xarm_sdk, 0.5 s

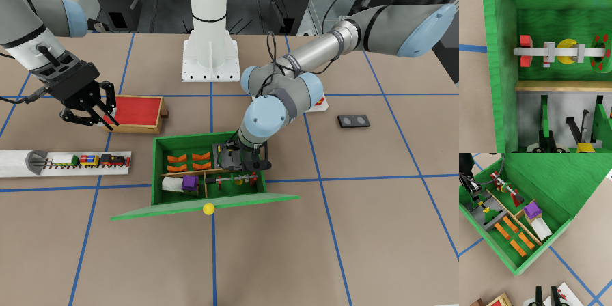R 504 -259 252, 22 26 -94, 76 -65 -1, 15. L 504 101 78, -22 -2 -97, 7 -100 1, 6. Camera 804 7 707, -41 7 -91, 6 100 5
right.set_servo_cartesian([503.9, -259.2, 252.3, -179.7, -19.9, 49.1])
right.set_gripper_position(146)
left.set_servo_cartesian([503.6, 101.0, 78.3, 179.5, 13.0, 4.0])
left.set_gripper_position(60)

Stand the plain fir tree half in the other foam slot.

right.set_servo_cartesian([504.1, -259.3, 252.4, -179.7, -19.9, 49.1])
right.set_gripper_position(151)
left.set_servo_cartesian([503.4, 100.9, 75.5, 179.4, 13.1, 4.0])
left.set_gripper_position(21)
